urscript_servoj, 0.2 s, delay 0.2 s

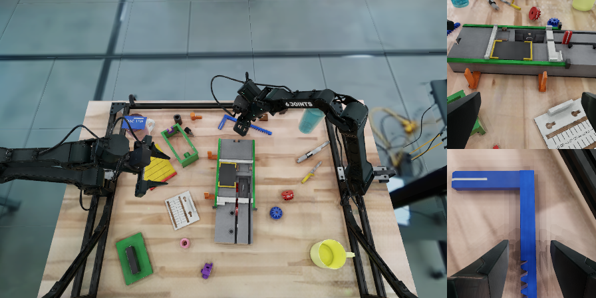R joints -37 123 81 -20 -6 -12, 294 -57 21, 21 44 -87, 91 -42 1, 33. L joints 5 39 28 -24 4 2, 12 198 179, 2 -84 -54, -100 -2 0, 81. Camera -262 10 937, 42 0 -91, 0 -100 -1
servoj([-0.6430, 2.1485, 1.4125, -0.3533, -0.0964, -0.2125]) # right
rq_move(151) # right
servoj([0.0823, 0.6797, 0.4967, -0.4160, 0.0739, 0.0431]) # left
rq_move(0) # left

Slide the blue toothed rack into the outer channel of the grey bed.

servoj([-0.6410, 2.1731, 1.4243, -0.3382, -0.0996, -0.2073]) # right
rq_move(154) # right
